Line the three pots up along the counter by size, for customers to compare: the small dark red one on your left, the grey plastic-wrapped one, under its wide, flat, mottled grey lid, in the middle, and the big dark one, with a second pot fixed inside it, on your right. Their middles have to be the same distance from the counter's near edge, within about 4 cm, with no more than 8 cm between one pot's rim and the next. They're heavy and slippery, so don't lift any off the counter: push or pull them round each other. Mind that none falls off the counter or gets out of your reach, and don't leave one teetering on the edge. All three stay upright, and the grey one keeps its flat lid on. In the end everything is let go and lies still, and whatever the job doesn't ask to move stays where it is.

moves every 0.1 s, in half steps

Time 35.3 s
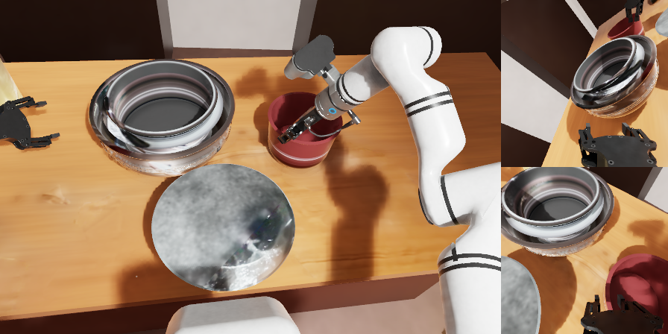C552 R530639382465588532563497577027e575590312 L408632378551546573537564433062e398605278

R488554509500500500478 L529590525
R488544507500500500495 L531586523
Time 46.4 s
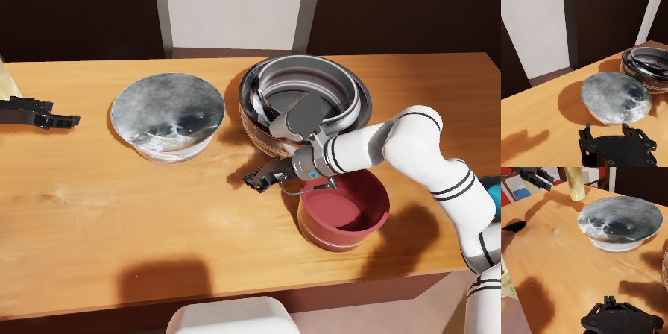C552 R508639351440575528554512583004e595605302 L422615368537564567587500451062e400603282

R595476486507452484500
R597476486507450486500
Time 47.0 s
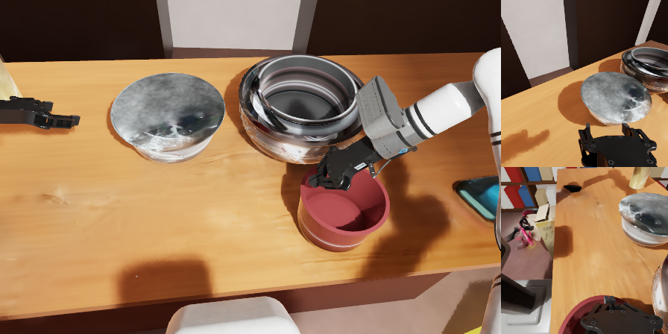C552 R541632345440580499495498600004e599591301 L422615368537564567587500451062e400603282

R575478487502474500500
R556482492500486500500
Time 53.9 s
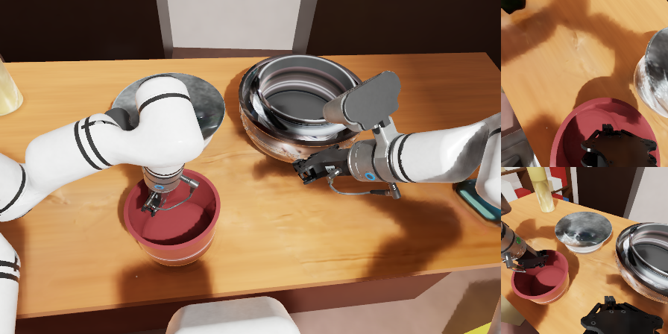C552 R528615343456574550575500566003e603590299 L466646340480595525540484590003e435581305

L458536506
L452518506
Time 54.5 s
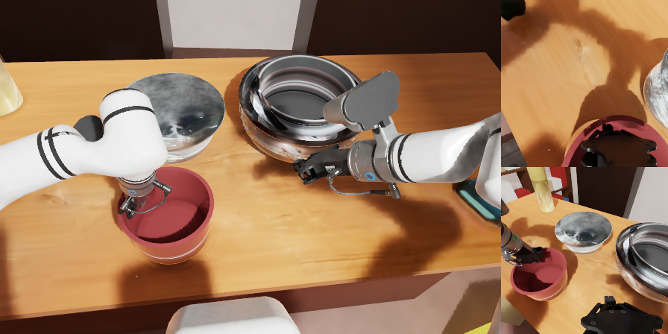C552 R528615343456574550575500566003e603590299 L454651342480594527541483590003e423582301

L415494510508500508500
L405494514510502510500
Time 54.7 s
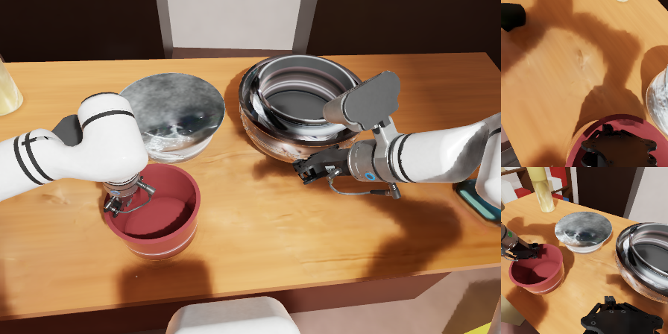C552 R528615343456574550575500566003e603590299 L448650342478593529542482589003e419581299

L399492520509506512500
L401494524507510512500
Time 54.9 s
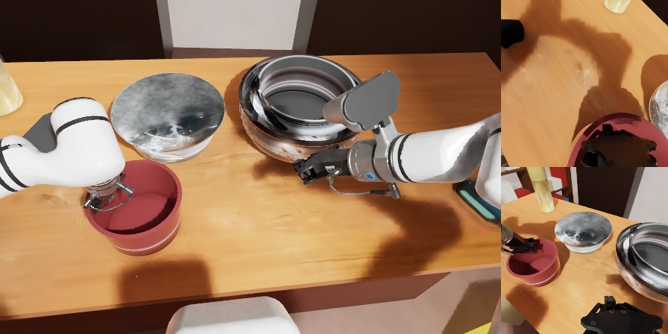C552 R528615343456574550575500566003e603590299 L437650345475591534547481586003e412581294

L404492534507514514500
L408494540505518516500
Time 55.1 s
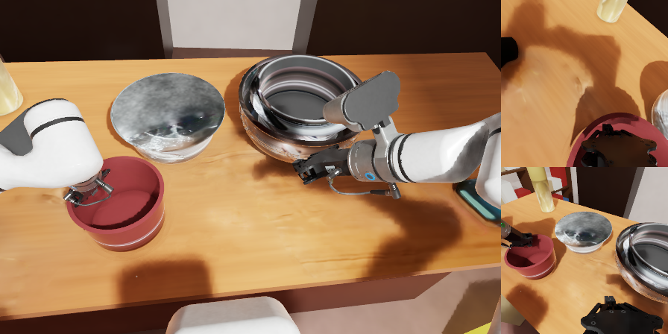C552 R528615343456574550575500566003e603590299 L431649348474589536552481583002e408581291

L416494550505520518500
L419494557505520518500
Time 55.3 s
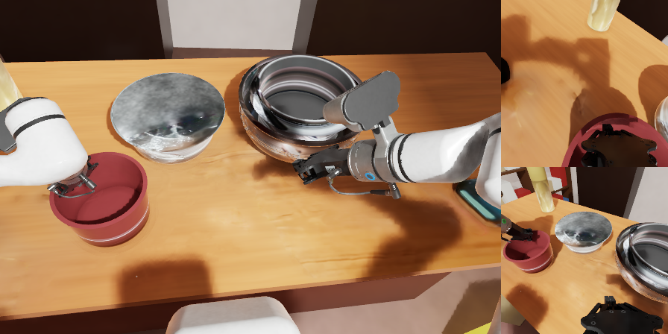C552 R528615343456574550575500566003e603590299 L421649354471587541563485576002e404581287

L427494563505524518500
L431494567503524520500
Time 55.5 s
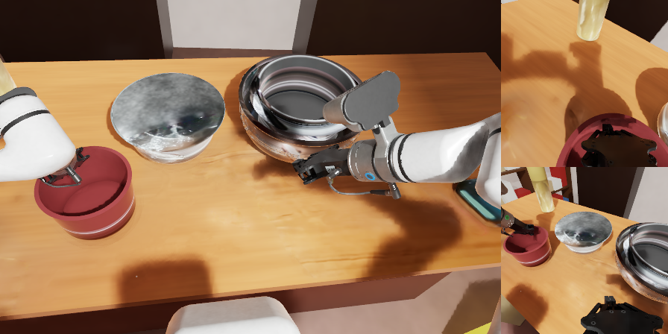C552 R528615343456574550575500566003e603590299 L415648361470584545571489569002e403581286

L437494571503524520500e496518500
L445494576505524520500e500522504
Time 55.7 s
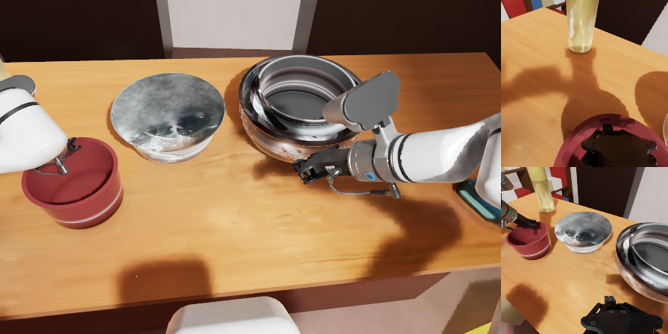C552 R528615343456574550575500566003e603590299 L409647369468581549578494562002e403583286

L455500576505524520500
L459500578505524522500
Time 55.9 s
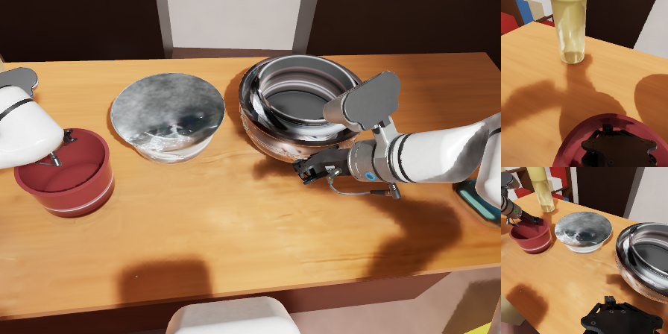C552 R528615343456574550575500566003e603590299 L404647376466578553584500554002e403584287

L464496583507522520500
L470494585507522520500
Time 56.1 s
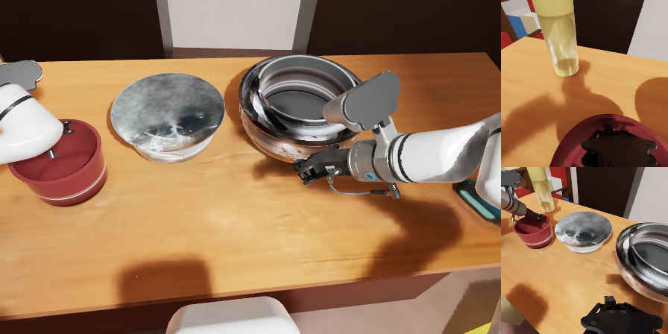C552 R528615343456574550575500566003e603590299 L400647384465574558588505547002e405586289

L474496587509518518500
L478496589511514517505
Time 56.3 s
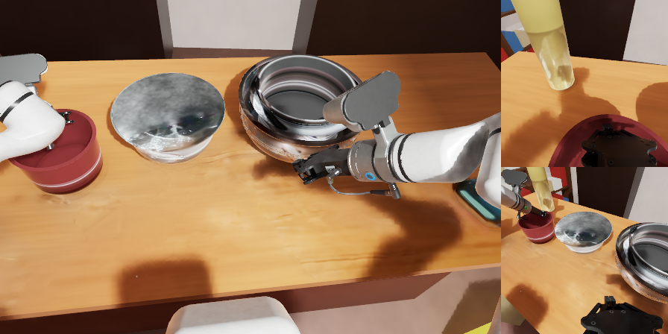C552 R528615343456574550575500566003e603590299 L397646393464569562590510541002e408588291

L480496585511510513505
L482498581514508509500
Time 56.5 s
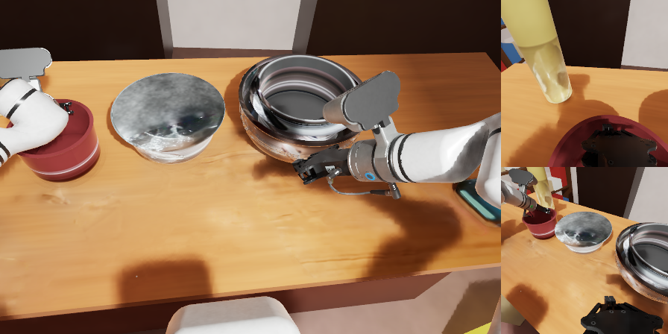C552 R528615343456574550575500566003e603590299 L394645402463565566591512539003e411590294

L487498562512504507500e533530523
L492502544510502504500
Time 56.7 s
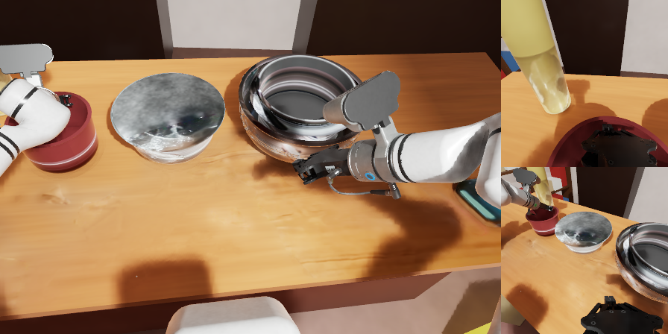C552 R528615343456574550575500566003e603590299 L393645407462561569591513539003e414592296

L499506522
L504504508
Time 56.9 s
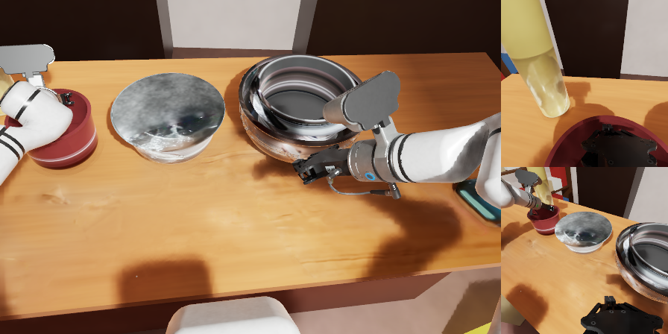C552 R528615343456574550575500566003e603590299 L392645409462560570591513539003e415594297

hold
hold
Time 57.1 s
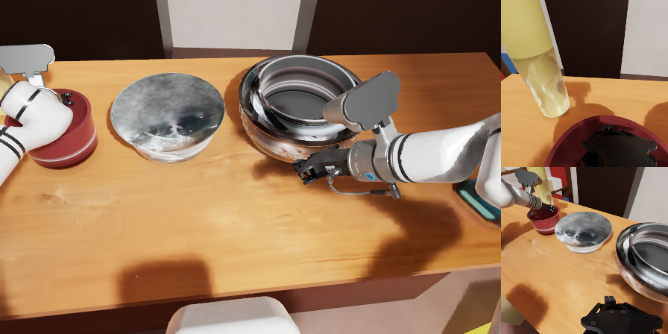C552 R528615343456574550575500566003e603590299 L392645409462560570591513538003e415594297

hold
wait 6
R502498494500500500511 L505488484
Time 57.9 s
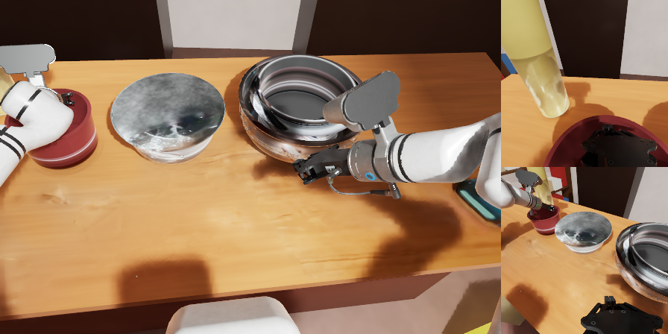C552 R528615343456574550575500566003e603590299 L393645409462560570591513538003e415594297

R504496490500500500511 L509478468
R506494490502502500518 L500446464
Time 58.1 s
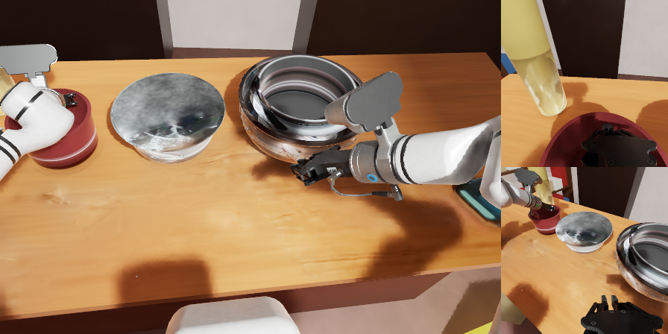C552 R529615342456574550575500566015e603590298 L396642406463561571592512537003e412592295

R506496490500502500512 L493424466
R506496490500500500518 L504418448500502498540
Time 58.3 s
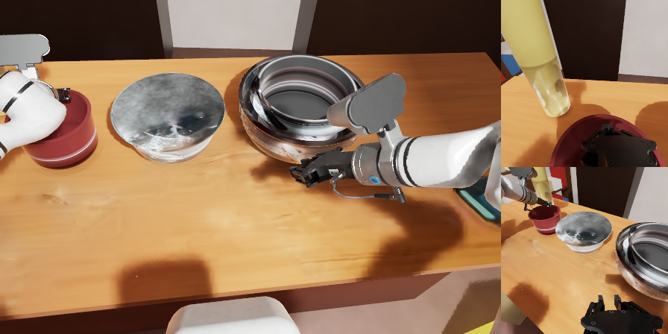C552 R529614341456574550575500566026e604589298 L397635403464561571592511537009e409588292

R508496490500500500512 L513428423498508496540
R508496490500500500518 L511442394496514494540
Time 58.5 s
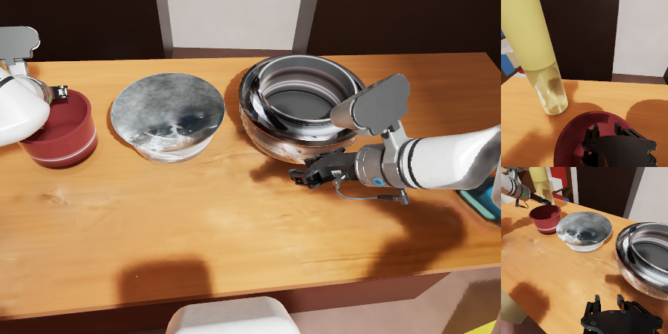C552 R530614340456574550575500566036e604589298 L401628395470562572594509532040e403583286

R506496490500500500513 L511446380496518492528
R506494490500502500519 L510450374496520494516e433460381
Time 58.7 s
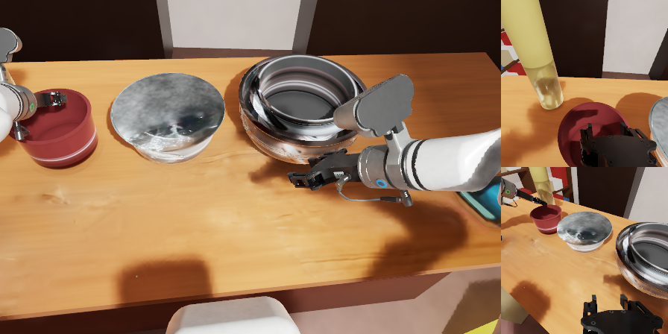C552 R530613339456574550575500566048e605589297 L405622383479564574597505524058e396578275

R509494488500502500513 L509452376498522494506e448462372
R509494488500500498511 L505466386498518494500
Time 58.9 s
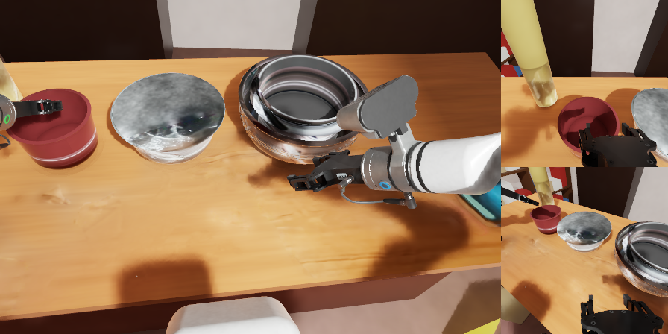C552 R531613338456574550575500566058e605588297 L408617372488564576599501514061e391575263

R506496490500500500505 L501474396498512498500
R506496490 L497482422498506500500
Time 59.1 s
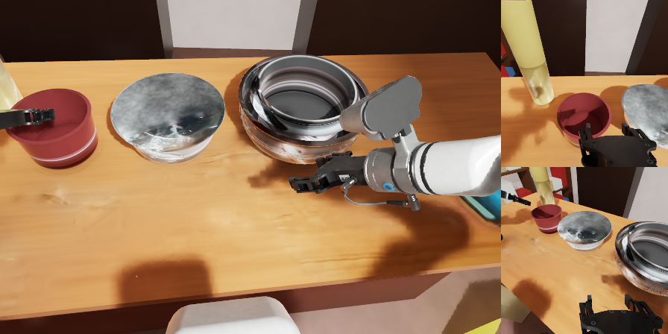C552 R532612337456574550575500566061e606588296 L410613363493563577600499509061e389571253

R506496490 L495494440496502502500
R504498494 L491502466
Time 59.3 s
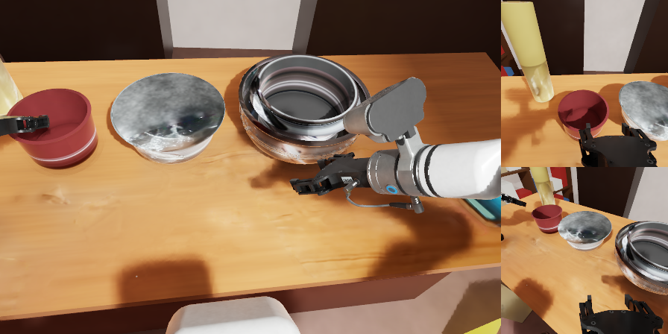C552 R532612336456574550575500566061e606588296 L410612359494564577600499508061e389569248

L491508486
L492506496
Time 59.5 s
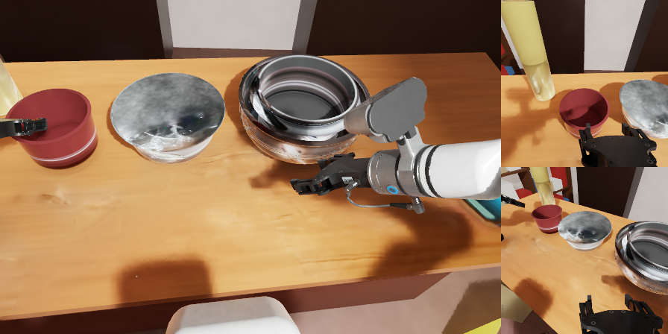C552 R532612336456574550575500566061e606587296 L410612358494564577600500509061e390568247

L496504496
L496504496
L496502498
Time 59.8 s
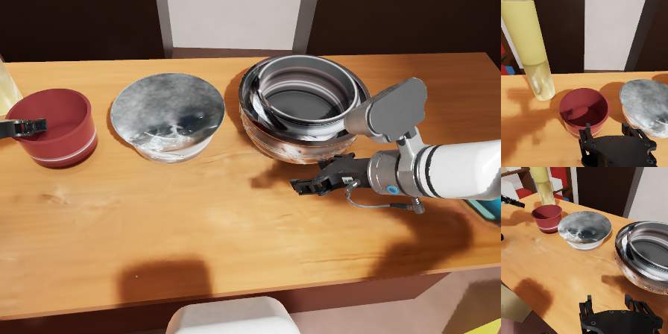C552 R532612336456574550575500566061e606587296 L409613358493564576600500509061e390568247

L496502498
Le498508500
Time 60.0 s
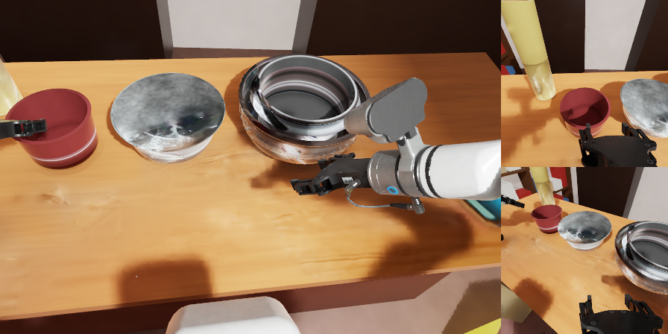C552 R532612336456574550575500566061e606587296 L409613357493564576600500509061e390568247

hold
hold
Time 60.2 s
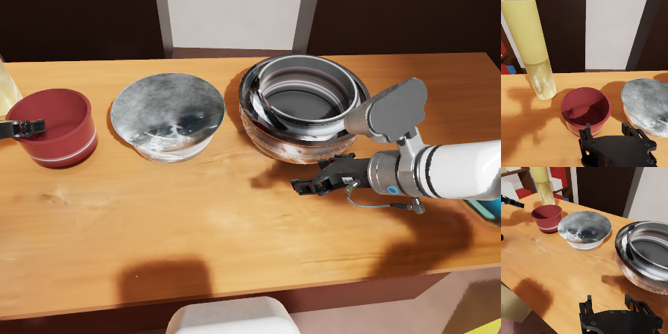C552 R532612336456574550575500566061e606587296 L409613357493565576600500509061e389569247

hold
hold
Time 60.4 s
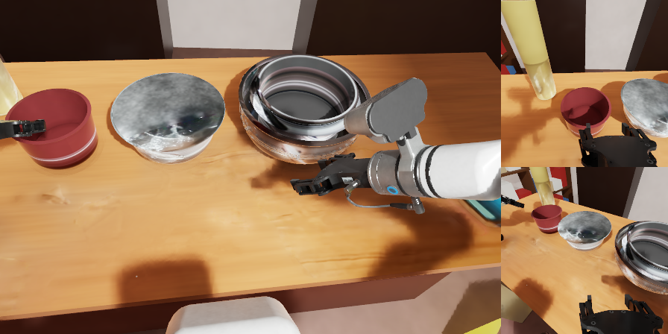C552 R532612336456574550575500566061e606587296 L409613357493564576600500509061e389569247

hold
hold
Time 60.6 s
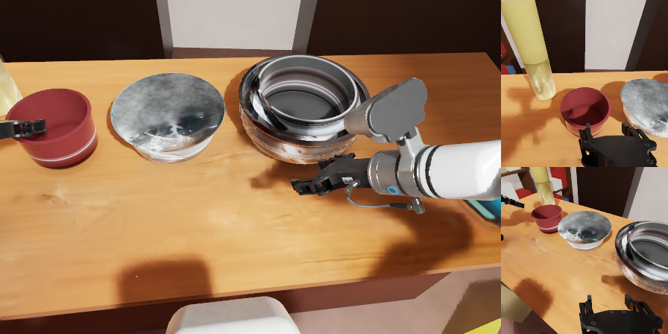C552 R532612336456574550575500566061e606587296 L409613357493565576600500509061e389569247

hold
hold
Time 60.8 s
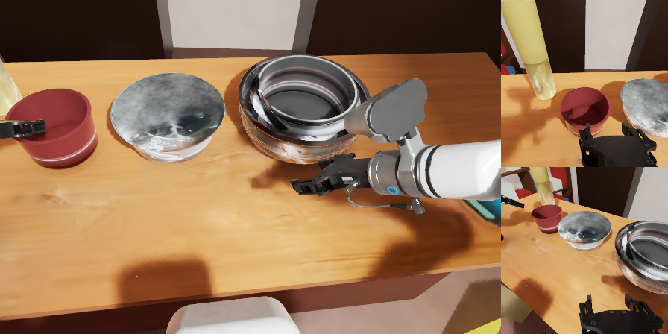C552 R532612336456574550575500566061e606587296 L409613357493565576600500509061e389569247

hold
hold
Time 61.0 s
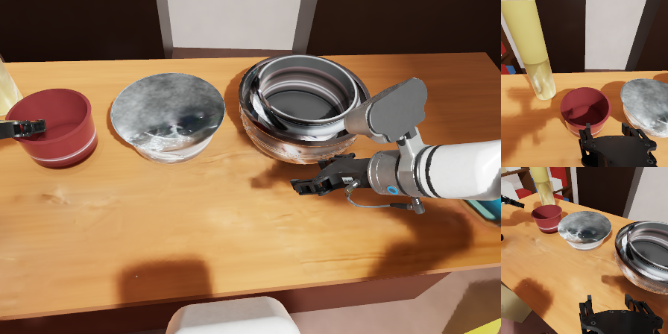C552 R532612336456574550575500566061e606587296 L409613357493564576600500509061e389569247

hold
hold
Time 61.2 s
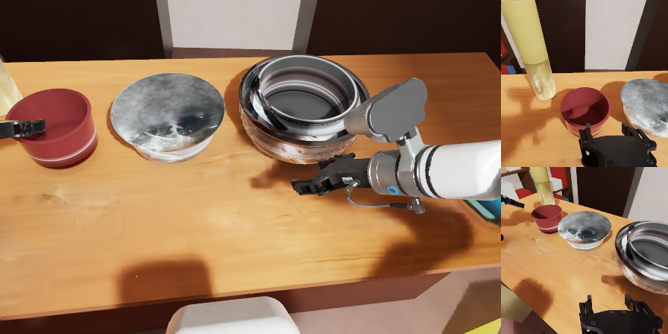C552 R532612336456574550575500566061e606587296 L409613357493564576600500509061e389569247

hold
hold
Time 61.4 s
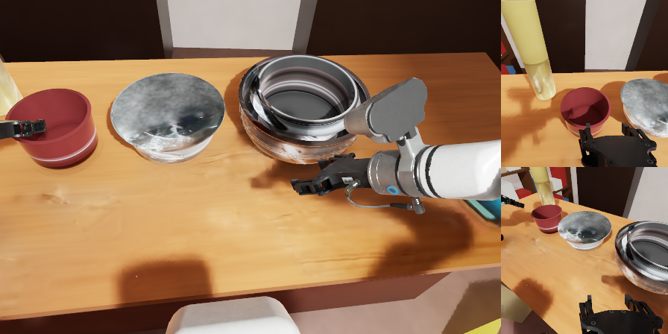C552 R532612336456574550575500566061e606587296 L409613357493564576600500509061e389569247

done
